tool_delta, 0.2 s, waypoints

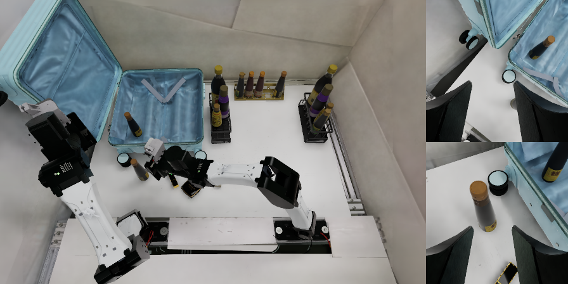R -242 797 369, -89 28 36, 38 2 92, 51. L -417 593 356, -50 48 72, 81 -4 59, 55. Camera 953, -1 87 50, 100 1 0

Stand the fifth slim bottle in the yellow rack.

R509485515506504496501 L482497498498488506501
